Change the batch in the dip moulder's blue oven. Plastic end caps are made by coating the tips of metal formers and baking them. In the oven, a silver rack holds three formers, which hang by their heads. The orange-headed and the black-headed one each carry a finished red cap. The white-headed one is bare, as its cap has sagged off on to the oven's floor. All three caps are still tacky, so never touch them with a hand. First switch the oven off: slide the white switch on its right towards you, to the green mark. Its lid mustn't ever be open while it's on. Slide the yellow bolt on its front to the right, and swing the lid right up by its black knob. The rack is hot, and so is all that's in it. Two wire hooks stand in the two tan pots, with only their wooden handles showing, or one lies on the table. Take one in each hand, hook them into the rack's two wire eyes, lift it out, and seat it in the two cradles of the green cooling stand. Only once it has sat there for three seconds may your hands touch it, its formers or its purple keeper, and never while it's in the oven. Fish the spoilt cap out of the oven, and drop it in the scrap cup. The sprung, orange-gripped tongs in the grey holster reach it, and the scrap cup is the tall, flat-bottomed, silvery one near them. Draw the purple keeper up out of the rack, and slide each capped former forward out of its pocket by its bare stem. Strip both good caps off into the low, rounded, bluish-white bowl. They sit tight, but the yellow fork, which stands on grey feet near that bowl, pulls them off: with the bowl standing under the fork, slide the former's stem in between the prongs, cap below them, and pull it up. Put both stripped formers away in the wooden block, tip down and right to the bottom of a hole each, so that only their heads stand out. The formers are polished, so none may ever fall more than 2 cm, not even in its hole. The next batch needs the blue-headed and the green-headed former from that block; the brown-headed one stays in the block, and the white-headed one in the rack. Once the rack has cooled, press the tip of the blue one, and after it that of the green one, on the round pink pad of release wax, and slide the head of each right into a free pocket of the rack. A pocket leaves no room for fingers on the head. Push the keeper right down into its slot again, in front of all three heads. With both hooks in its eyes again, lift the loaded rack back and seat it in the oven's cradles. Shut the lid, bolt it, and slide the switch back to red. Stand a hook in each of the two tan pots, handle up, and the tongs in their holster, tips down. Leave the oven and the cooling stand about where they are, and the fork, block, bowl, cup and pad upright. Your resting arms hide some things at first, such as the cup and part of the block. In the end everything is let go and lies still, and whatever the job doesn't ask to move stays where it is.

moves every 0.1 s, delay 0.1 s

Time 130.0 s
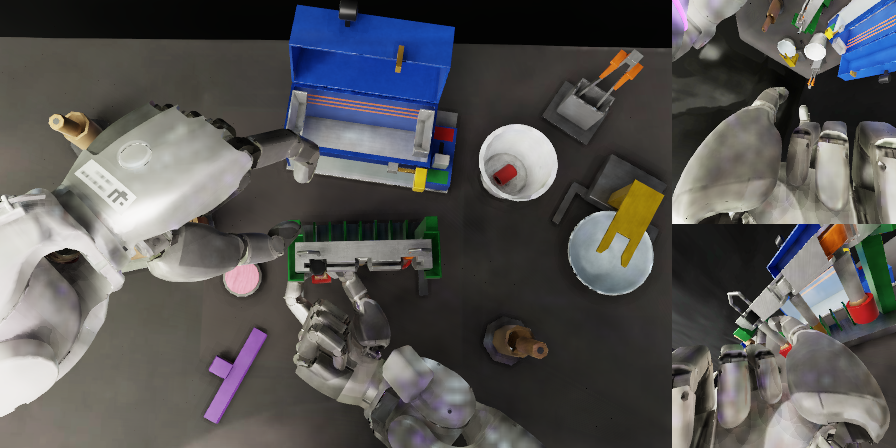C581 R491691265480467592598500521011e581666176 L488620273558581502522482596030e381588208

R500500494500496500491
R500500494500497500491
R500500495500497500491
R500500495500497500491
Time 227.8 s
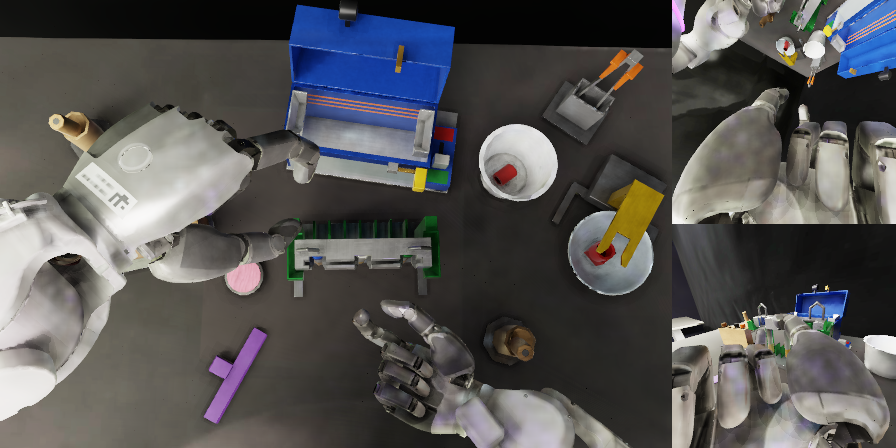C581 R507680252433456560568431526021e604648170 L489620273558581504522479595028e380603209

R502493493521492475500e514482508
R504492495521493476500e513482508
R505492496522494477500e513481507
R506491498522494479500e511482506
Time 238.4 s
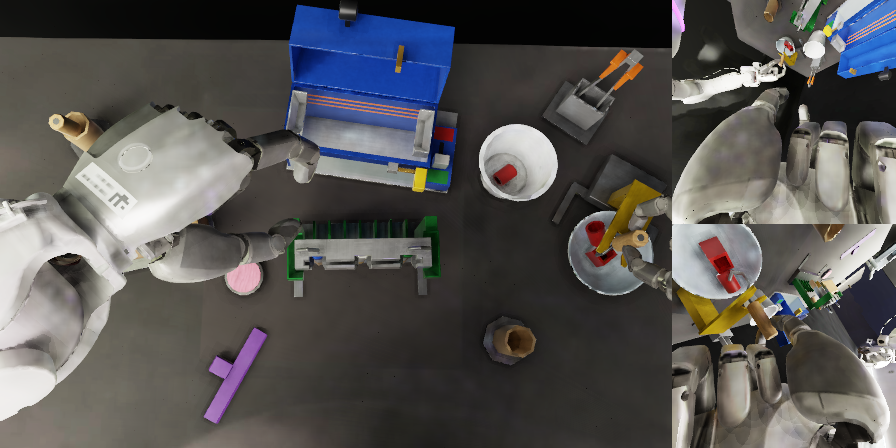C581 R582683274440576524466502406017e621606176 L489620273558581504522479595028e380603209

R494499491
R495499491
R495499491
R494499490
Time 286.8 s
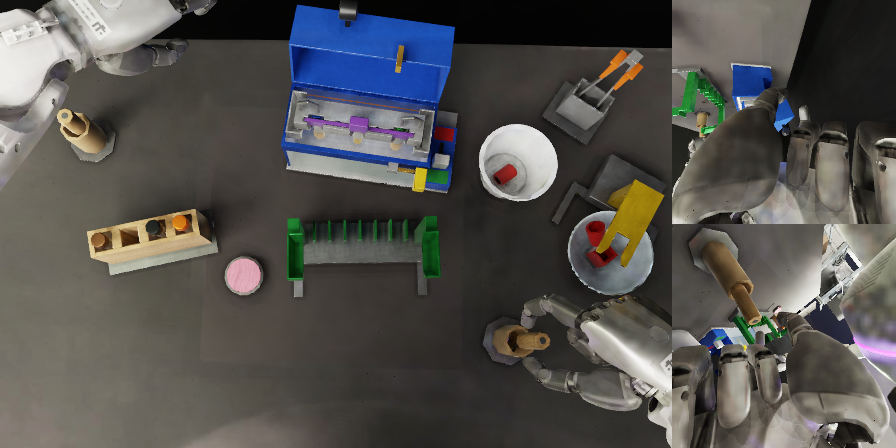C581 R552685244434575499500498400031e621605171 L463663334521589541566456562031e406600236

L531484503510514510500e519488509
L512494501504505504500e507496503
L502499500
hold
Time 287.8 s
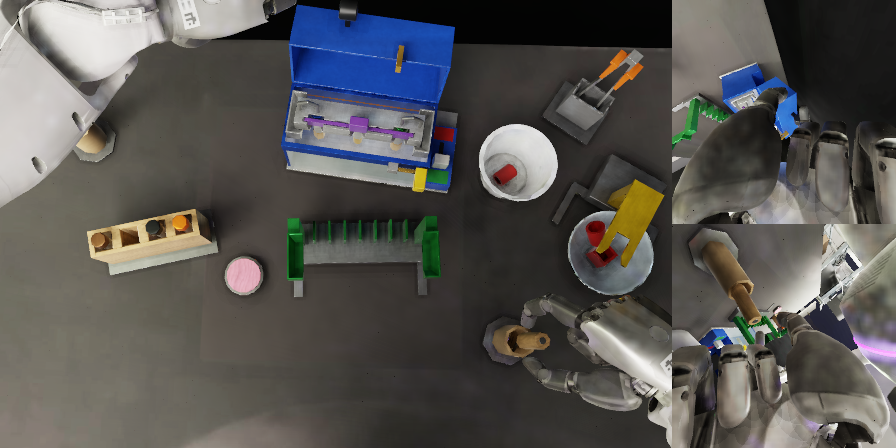C581 R552685244434575499500498400032e621605171 L483659335515581556592467523031e422595242

L560497492518533521500e549493509
L540498492512522514500e533495504
L515499496505508506500e512497501
L503499499
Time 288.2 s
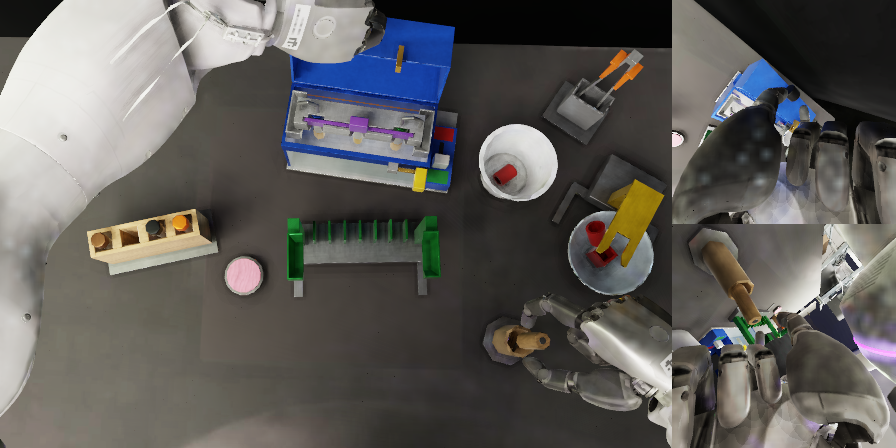C581 R552685244434575499500498400032e621605171 L500658333518574565598487487031e437593245

hold
hold
hold
L500506503500500500512
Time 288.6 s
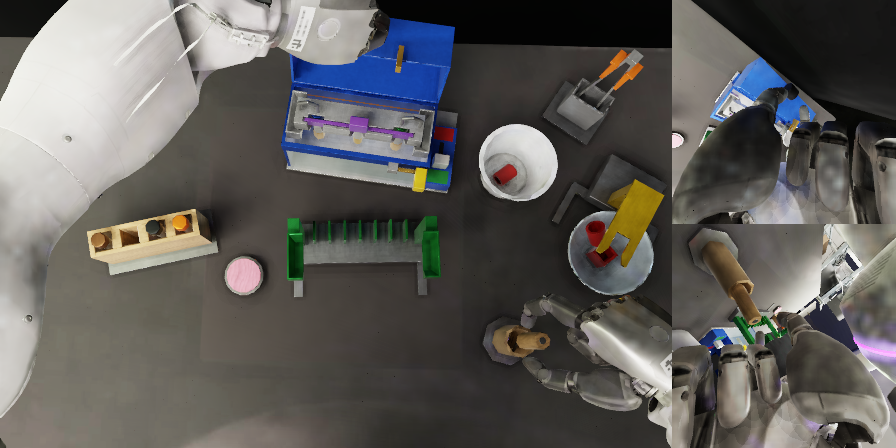C581 R552685244434575499500498400032e621605171 L500658333518574565598487487031e438593245

L501511505500500500512
L502508501500501500506
L502506501500500500494
L502508502500500500494
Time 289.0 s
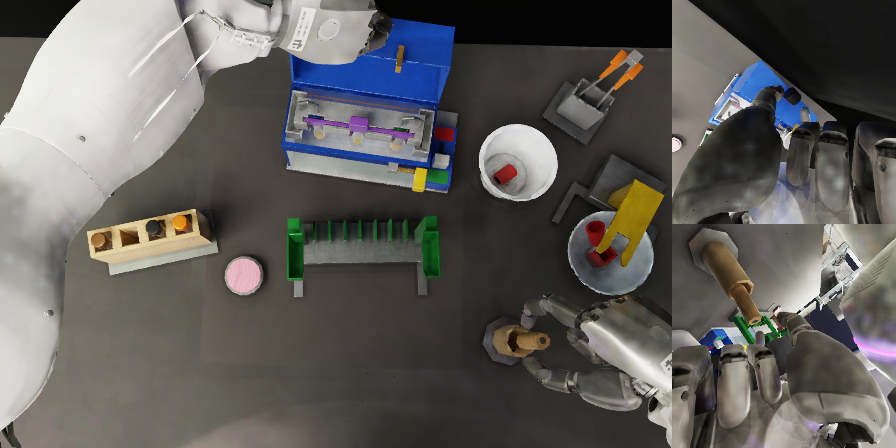C581 R552685244434575499500498400032e621605171 L500661335518573566598488487041e439596246

L502509502
L501507501
L502505500
L502504501
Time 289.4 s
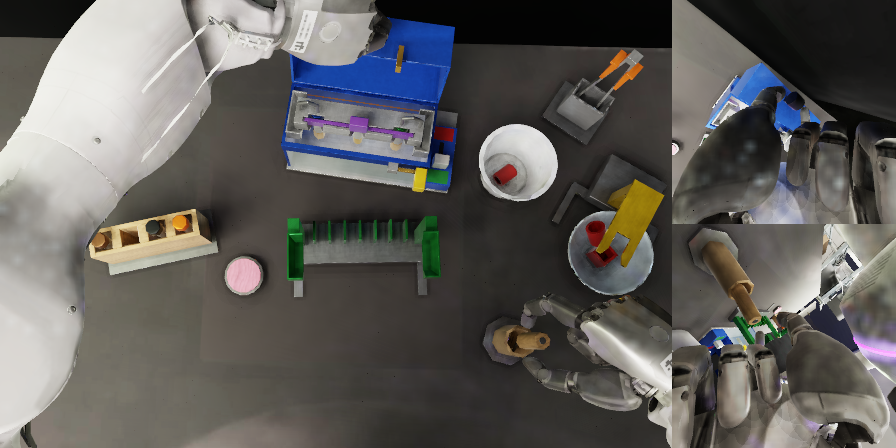C581 R552685244434575499500498400032e621605171 L500664336518573566598488487038e441599246

L502503500
L501502500
L501501500500500500474
L501500499499500500474
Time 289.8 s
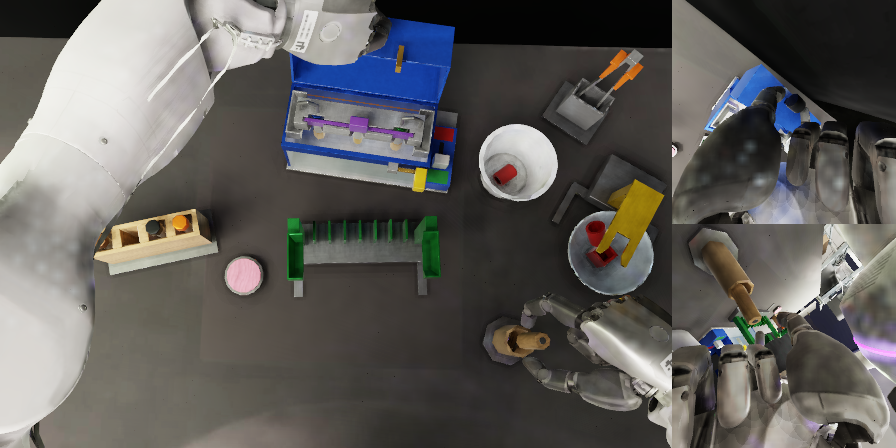C581 R552685244434575499500498400032e621605171 L500665336518573565598488487020e442600246

L501500499500500500494
hold
hold
hold
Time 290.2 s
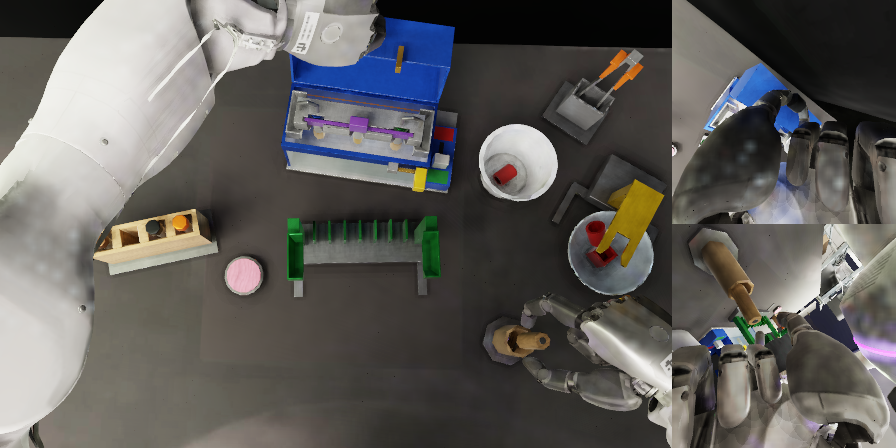C581 R552685244434575499500498400032e621605171 L500665336518573566598488487019e441599246

L500497494499500500506
L499495489
L498494488498500500500
L498494488
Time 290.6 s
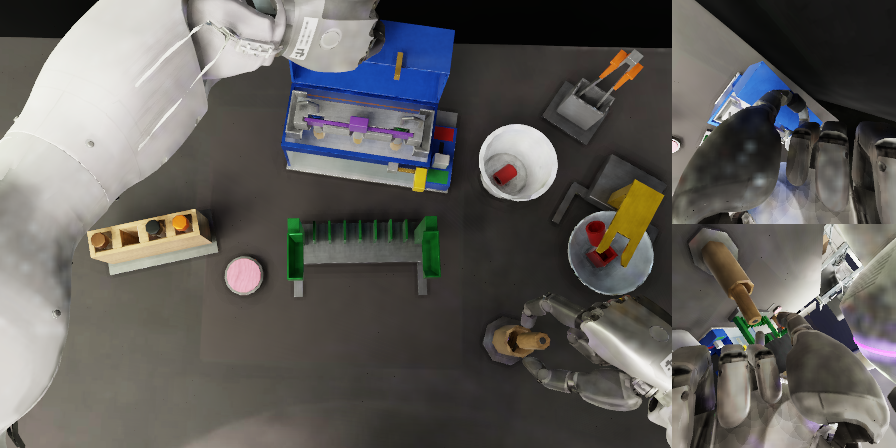C581 R552685244434575499500498400032e621605171 L500664332517575564598488487019e438595246

L498495490
L498497489499501500500
L498498487
L498498487499500500500
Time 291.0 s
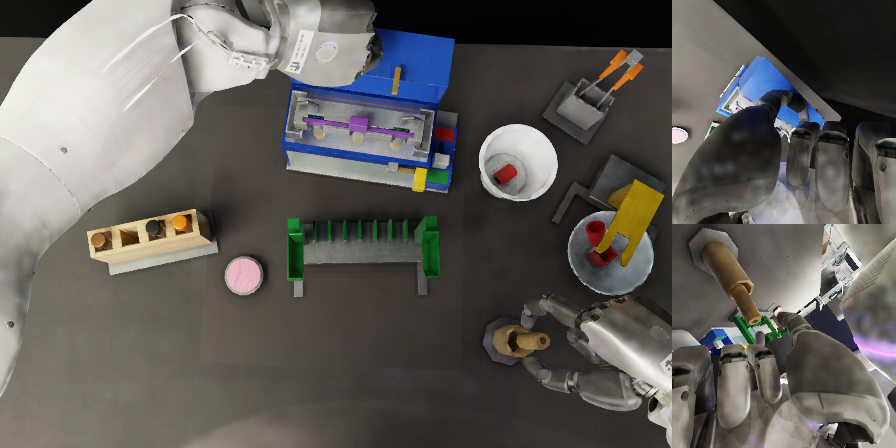C581 R552685244434575499500498400032e621605171 L499662327518576563598488487019e434590245

L498498486498500500500e496485497
L498498486e496485496
L498499487499500500500
L498500487498500500500
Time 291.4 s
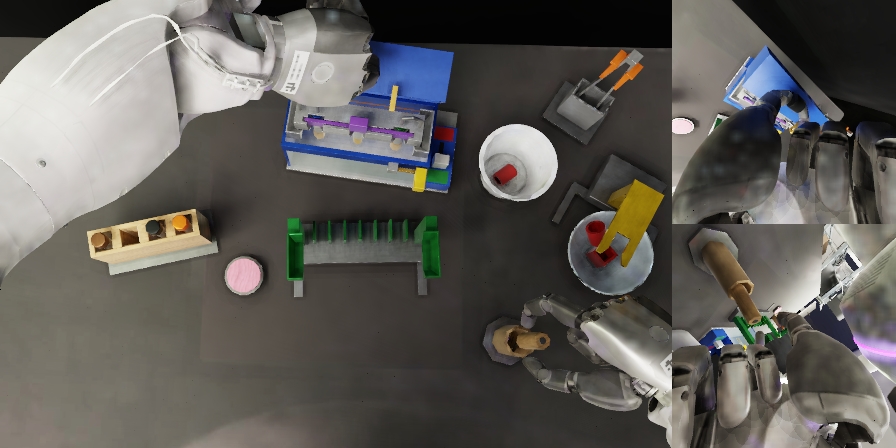C581 R552685244434575499500498400032e621605171 L498662321517577561598488487018e431585243

L498501487
L498502487499500500500
L498503487
L498503487498500500500
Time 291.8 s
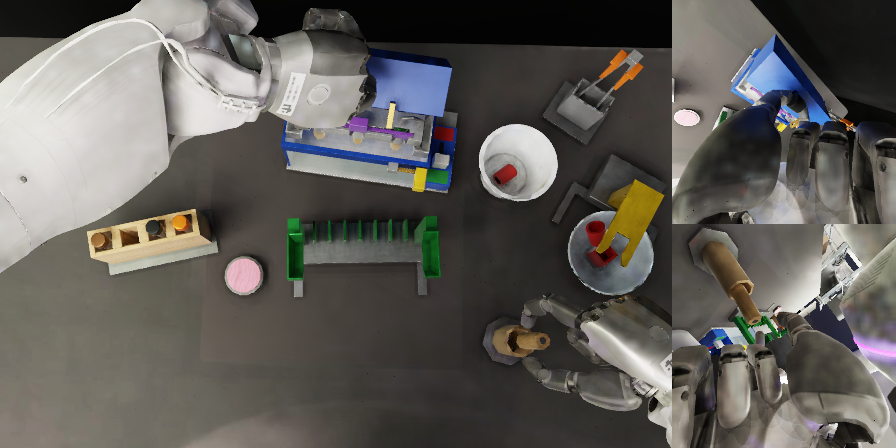C581 R552685244434575499500498400032e621605171 L497662315517579559598488487018e428582242

L498503487
L498504487e500491497
L498505488499500500500e502491498
L498506488498500500500
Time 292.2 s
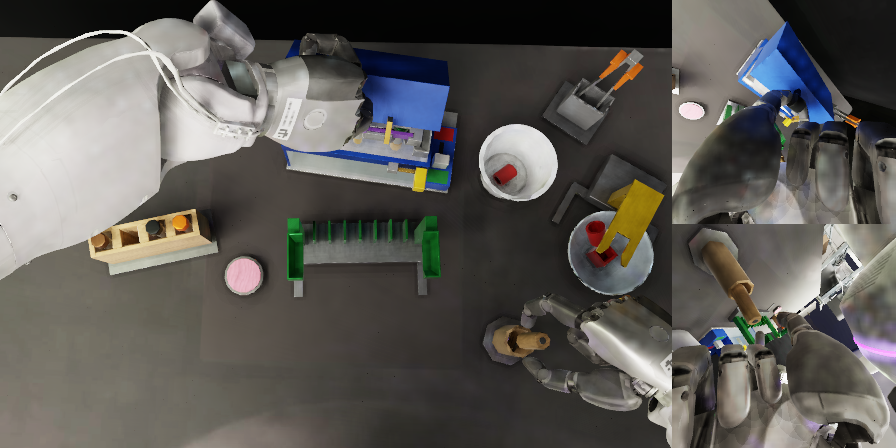C581 R552685244434575499500498400032e621605171 L496664310517580557599488488018e427579241

L498507488
L498507488499500500500
L498506489498500500500
L499507490e504495499
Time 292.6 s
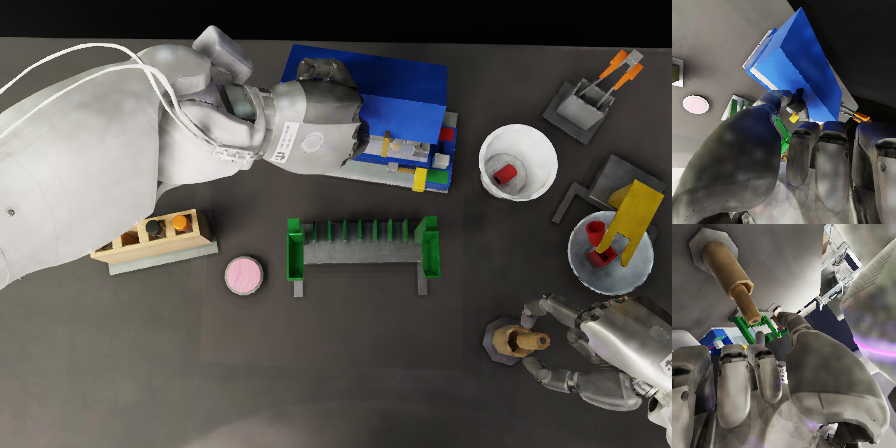C581 R552685244434575499500498400032e621605171 L495668305517582555599488488018e426578240

L499508491499500500500e506495500
L499508492
L499508492499500500500
L499507493
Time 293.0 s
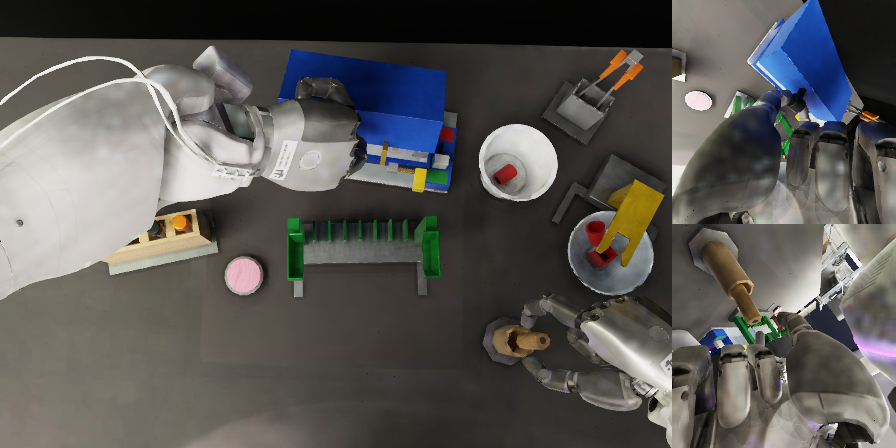C581 R552685244434575499500498400032e621605171 L495671301516583554599488488018e427577240

L499506494499500500500
L499506494e507497500
L500505495e508496500
L500504496499500500500
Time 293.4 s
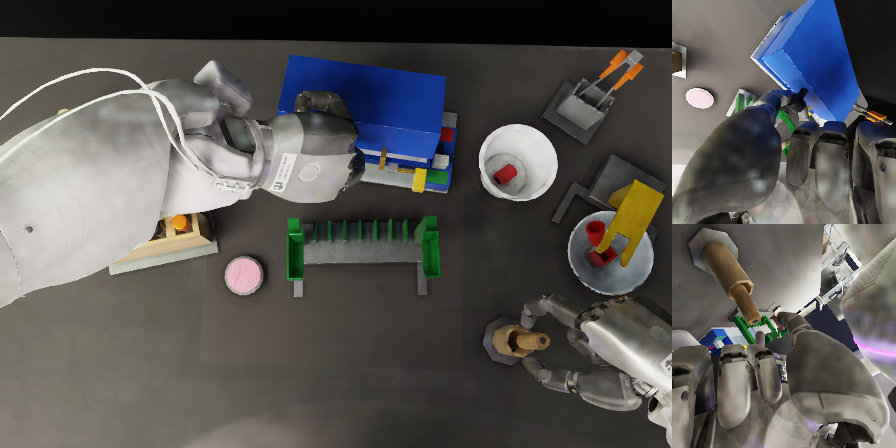C581 R552685244434575499500498400032e621605171 L494674299516583553599488489018e428577240

L500505496
L500505496
L500504497
L500504497499500500500
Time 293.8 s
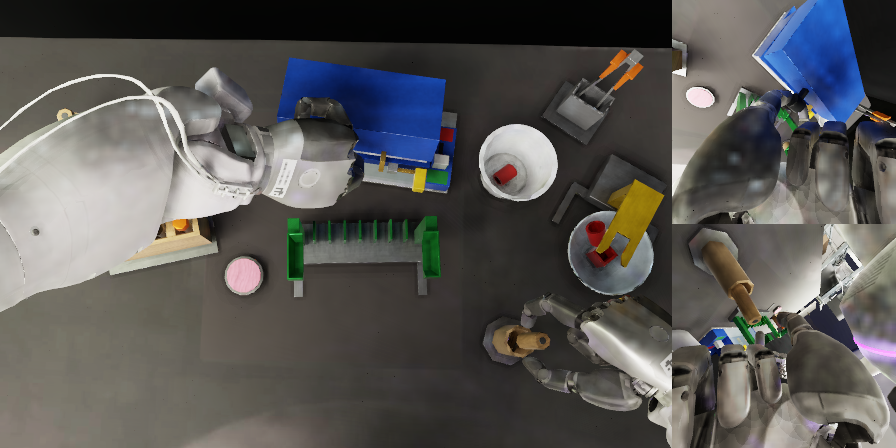C581 R552685244434575499500498400032e621605171 L494675298516584553599488489018e429577240

L500504497e507498501
L500503498e508497501
L500502499
L500502498
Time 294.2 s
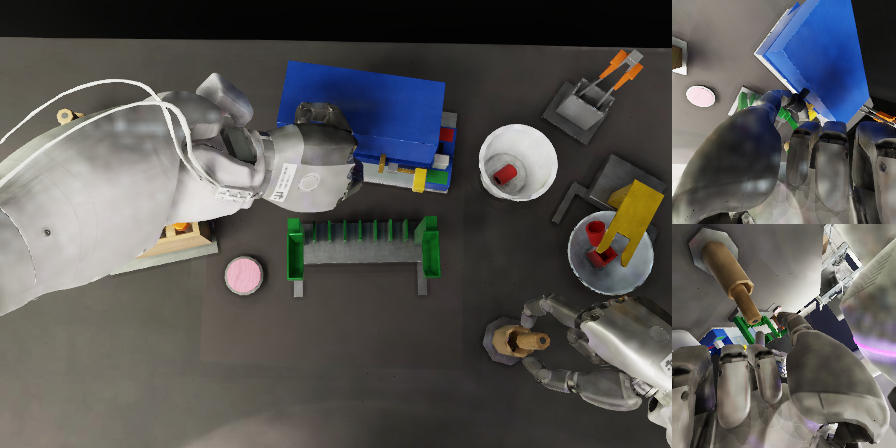C581 R552685244434575499500498400032e621605171 L494677297516584552599488489018e430577241

L500503498
L500503498
L500503498499500500500
L500503498
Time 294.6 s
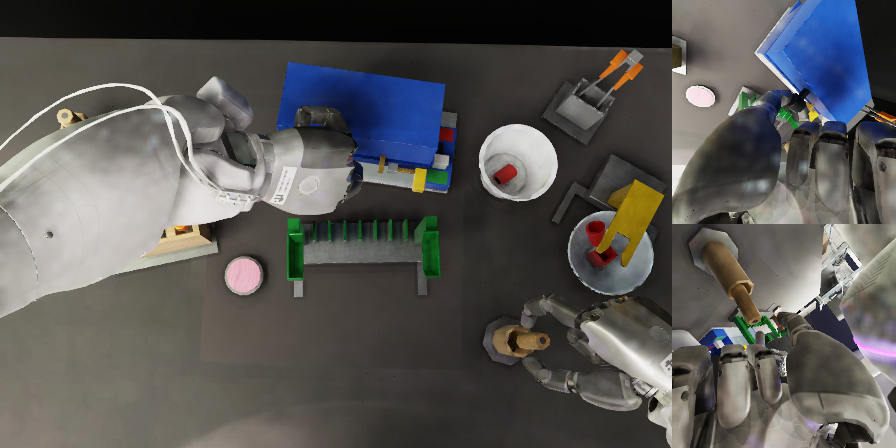C581 R552685244434575499500498400032e621605171 L494678297516584551599488489018e430578241

L500503498
L500503498
L500504498
L500503499e506499501
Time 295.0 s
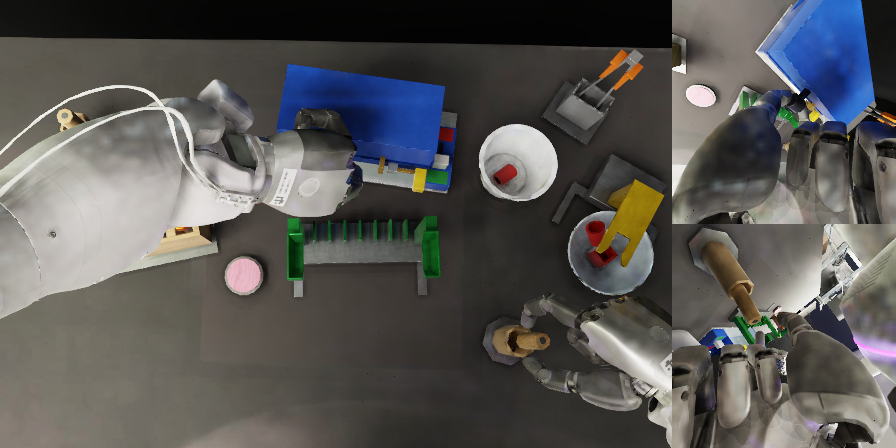C581 R552685244434575499500498400032e621605171 L494679296516585551599488489018e431578241

Le506498500
hold
hold
hold
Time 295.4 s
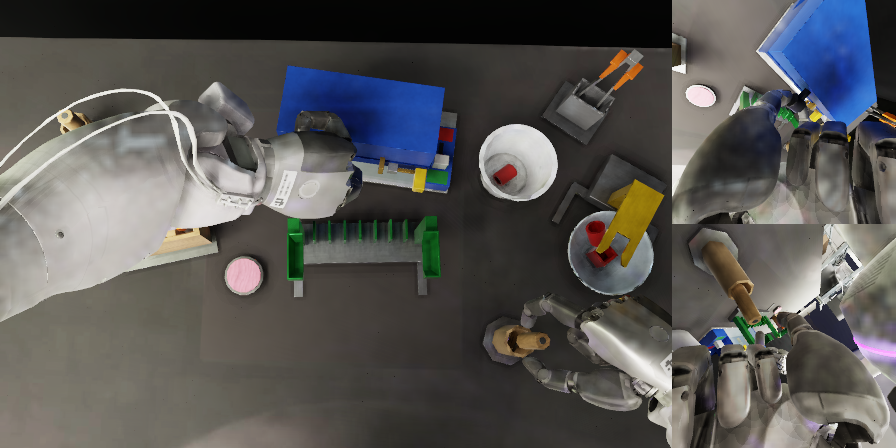C581 R552685244434575499500498400032e621605171 L494680296516585551599488489018e432578241

L501500500500500500521
L501500500500500500521
L500500499500500500510
hold
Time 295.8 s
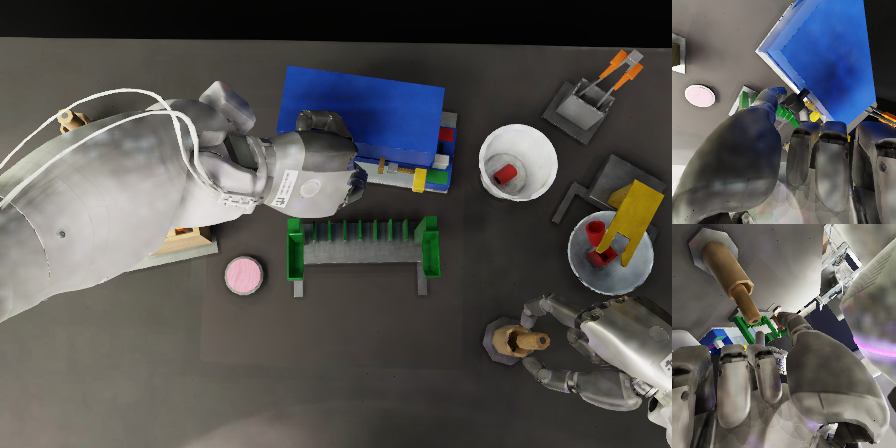C581 R552685244434575499500498400032e621605171 L494680296516585551599488489034e432578241

hold
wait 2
L499494499
L499488497
L499487497
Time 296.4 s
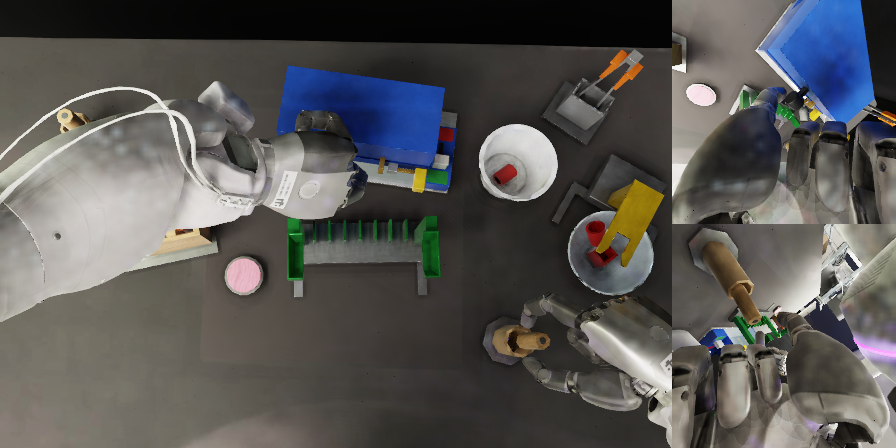C581 R552685244434575499500498400032e621605171 L494677295516585551599488489034e431576240

L499488497
L499487496
L499490497
L499496499
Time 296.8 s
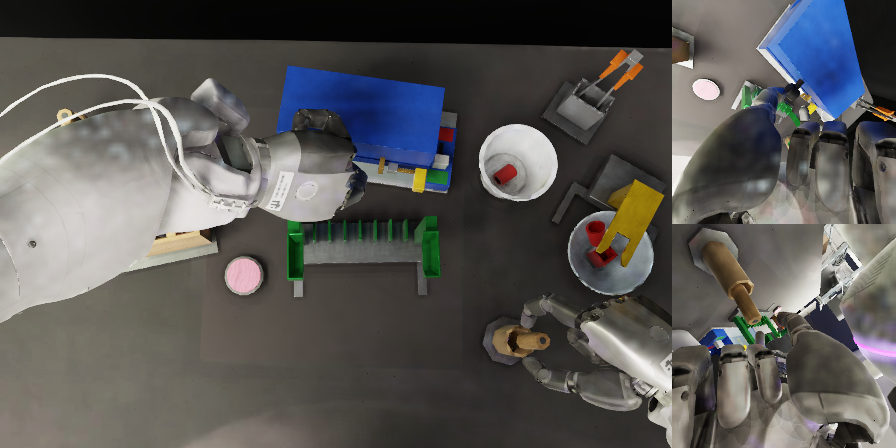C581 R552685244434575499500498400032e621605171 L494672294516585551599488489034e430572239

hold
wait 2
L512496500500498498500e500502501
L533487500500495496500e501504502
L535485498499494496500e501504502
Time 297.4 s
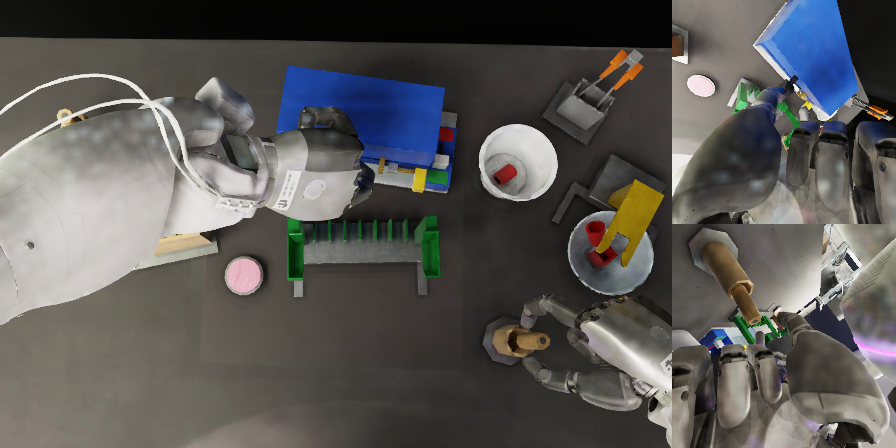C581 R552685244434575499500498400032e621605171 L500669294516584552599485493034e430572238

L516493498499497498500e500502501
L502499500
hold
hold
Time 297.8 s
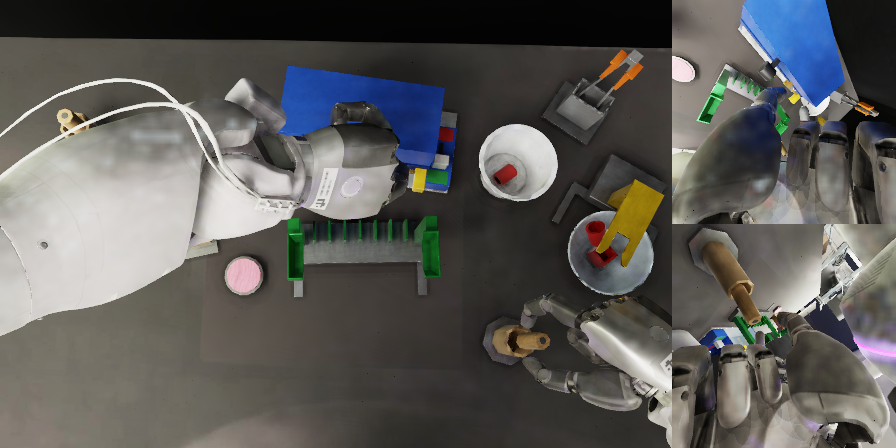C581 R552685244434575499500498400032e621605171 L504667294516584552599484495034e431575240

hold
L506506499e502506503
L520519499499496498500e507520510
L533533497499492496500e512536515
L538539494498491495500e514544515
L534535492498492495500e513542511
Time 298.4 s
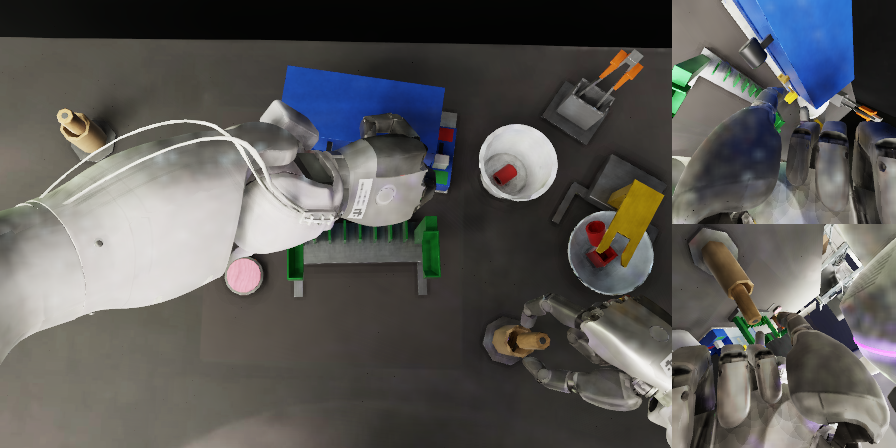C581 R552685244434575499500498400032e621605171 L517679293516584552597478506034e434584243

L522523493499494497500e508528505
L509508497e503511502
L502501500
hold
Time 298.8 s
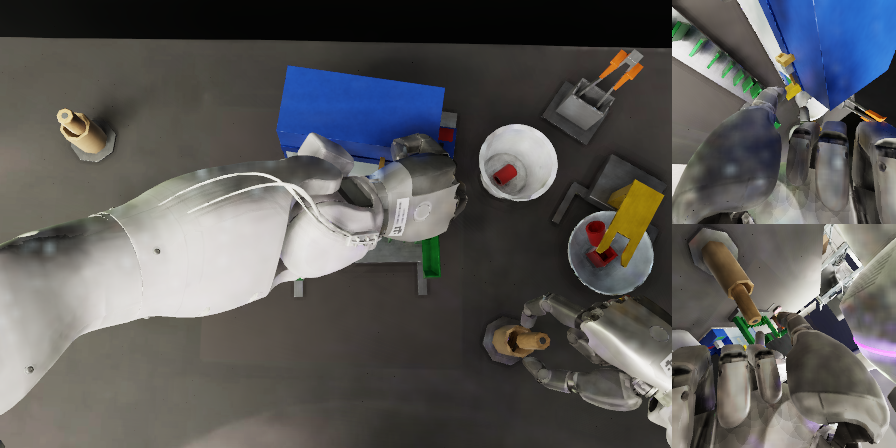C581 R552685244434575499500498400032e621605171 L522685292515584552596476511034e436594245

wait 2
L500504500500500500492
L500508500500500500492
L501509500
L501508500
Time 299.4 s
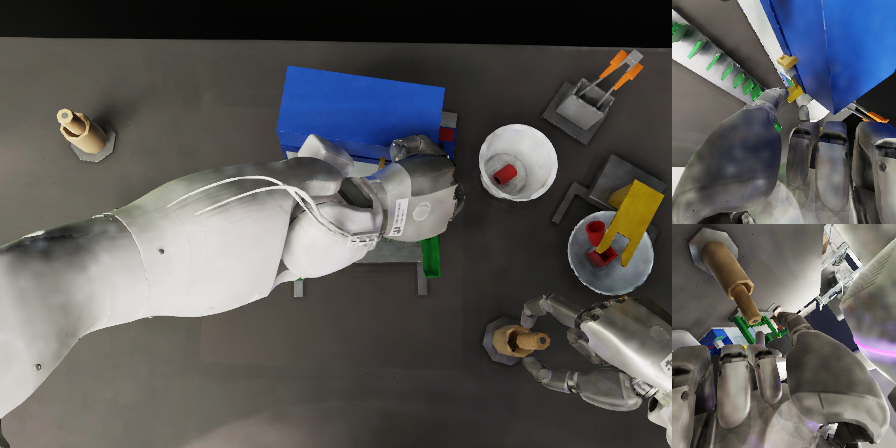C581 R552685244434575499500498400032e621605171 L522688292515584552596476511029e437595246

L501506499
L501506500
L500506500
L500503499
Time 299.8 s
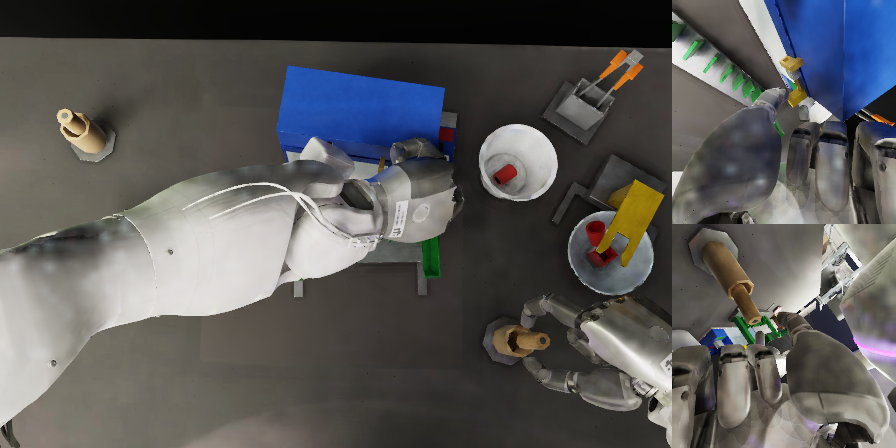C581 R552685244434575499500498400032e621605171 L522690292515584552596476511029e438597246

L501502500
L501503500
L500503500
hold
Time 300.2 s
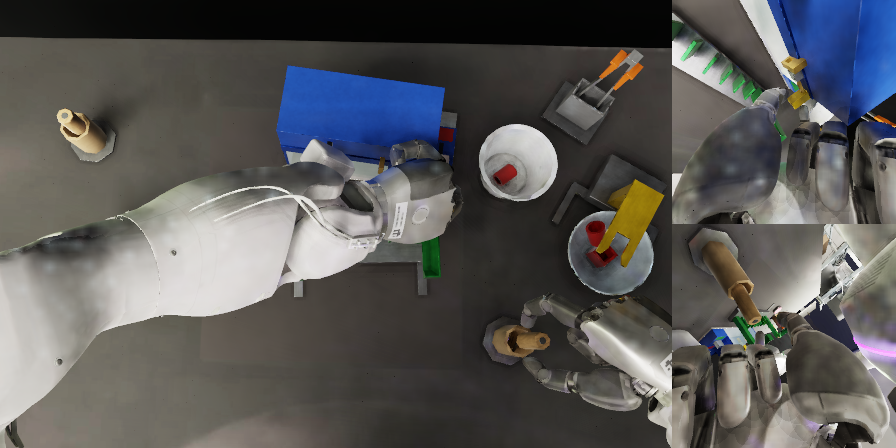C581 R552685244434575499500498400032e621605171 L522691292515584552596476511029e438598246

L501501500500500499472
L501500500500500499472
L501500499500500500488e504496500
L501500499500500500488e504496500
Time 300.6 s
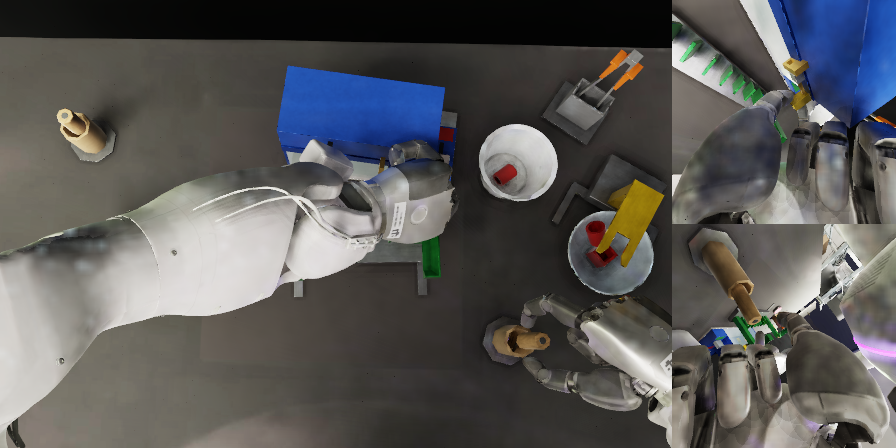C581 R552685244434575499500498400032e621605171 L522692292515584552596476511015e438598246

L501499500500500500488
L499500500
L497500500
L496500500
L496500500
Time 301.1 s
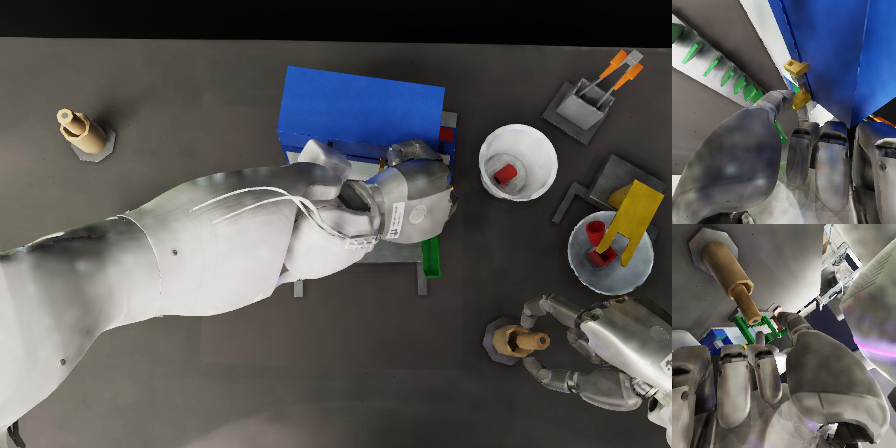C581 R552685244434575499500498400032e621605171 L521692292515584552596476511015e438598246

L497499500
L498500500
L498500500
L497499500
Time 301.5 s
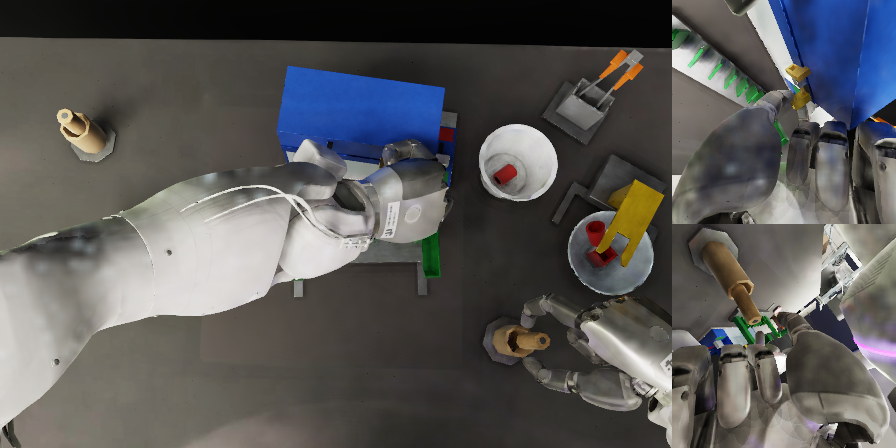C581 R552685244434575499500498400032e621605171 L520692292515584552596476511015e438597246

L497500501
L498500500
L497500500
L496500501
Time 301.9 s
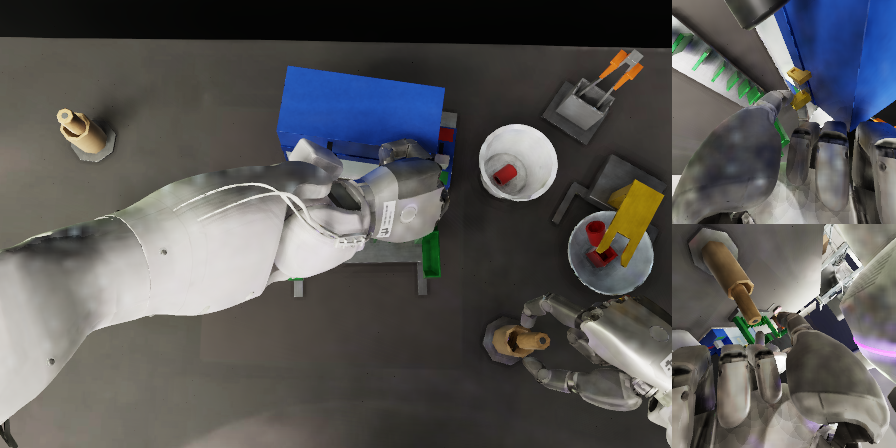C581 R552685244434575499500498400032e621605171 L519692292515584552596476511014e437597246

L497500501
L497500501
L497500500e504494500
Le505494500
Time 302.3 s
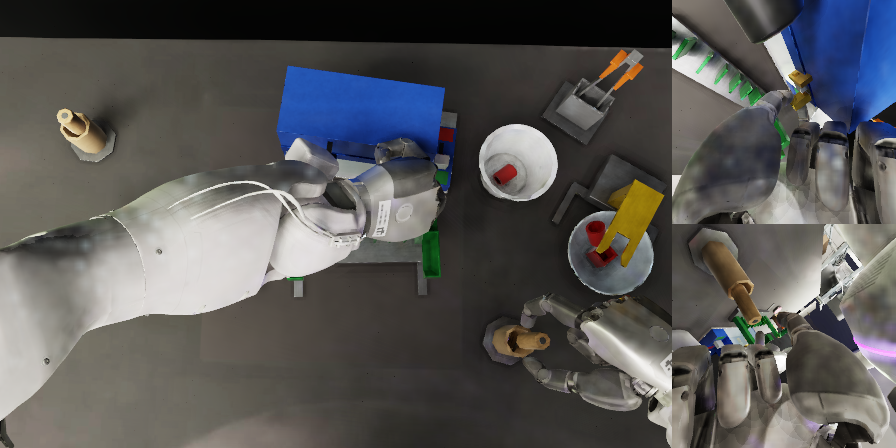C581 R552685244434575499500498400032e621605171 L518692292515584552596476511014e437597246

hold
hold
hold
L500500501500500500516
L500500501500500500516
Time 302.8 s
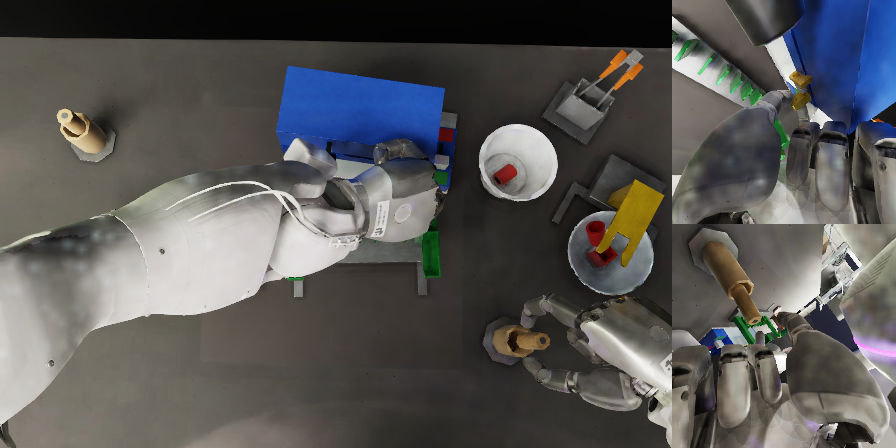C581 R552685244434575499500498400032e621605171 L518692292515584552596476511015e437596246

L500500500500500500511
hold
hold
hold
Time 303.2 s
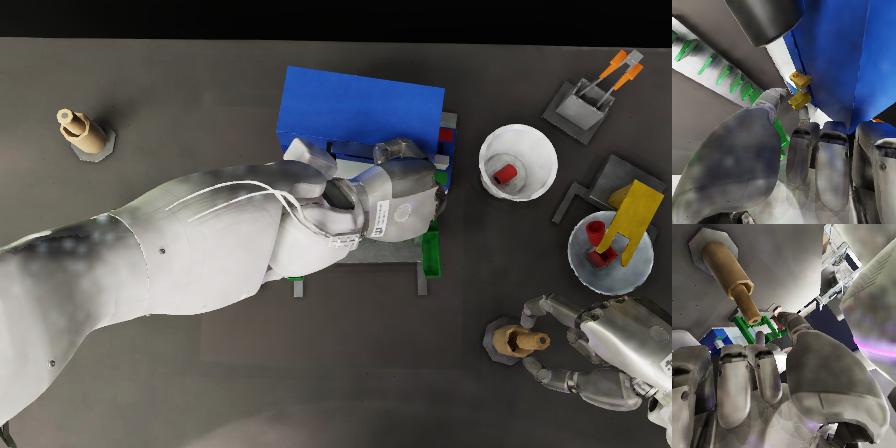C581 R552685244434575499500498400032e621605171 L518692292515584552596476511026e437595246

hold
L500494500
L500488500
L500489500
L500489500
L500487500
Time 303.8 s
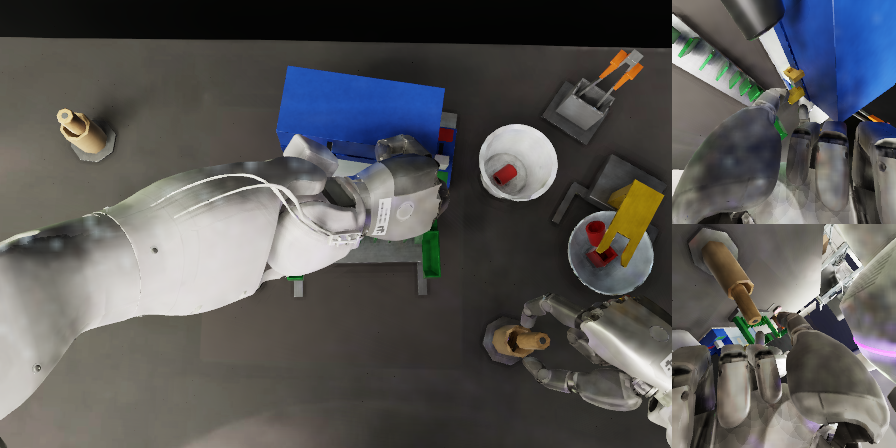C581 R552685244434575499500498400032e621605171 L518687292516584552596476511026e436592245

L500487500
L499487500
L499486500
L500486501
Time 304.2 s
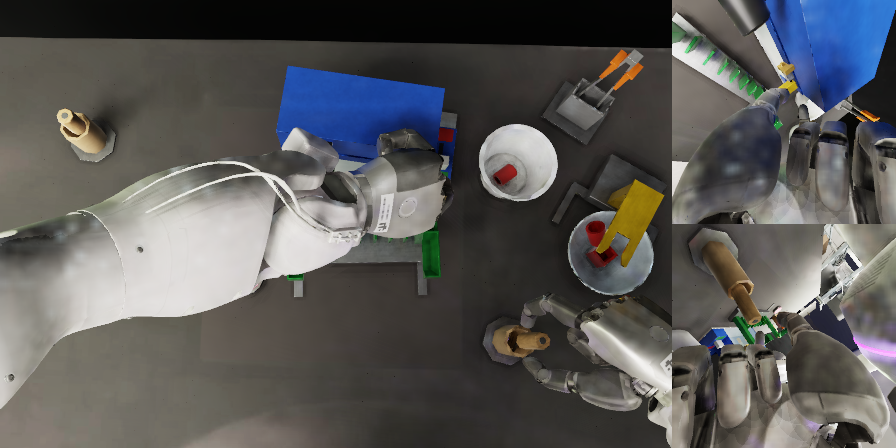C581 R552685244434575499500498400032e621605171 L518681292516584552596476511026e435588244

L500489501
L499489500
L499488500
L499487500
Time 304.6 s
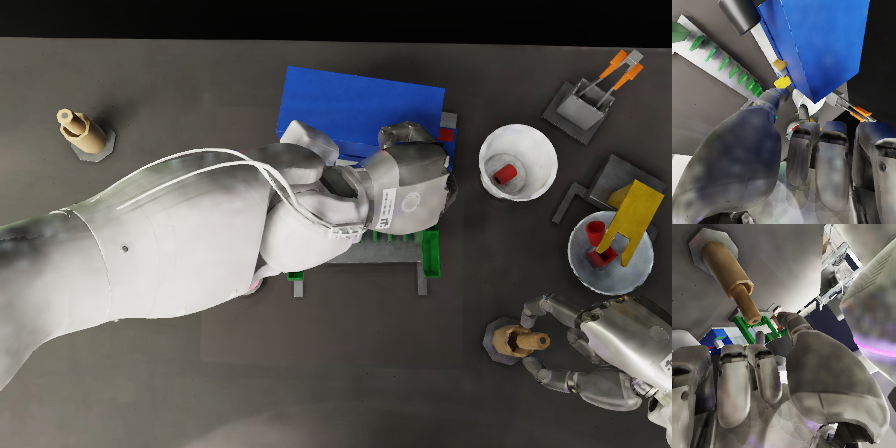C581 R552685244434575499500498400032e621605171 L518675292516584552596476511026e434585244

L499488500
L499493501
L500499500
hold
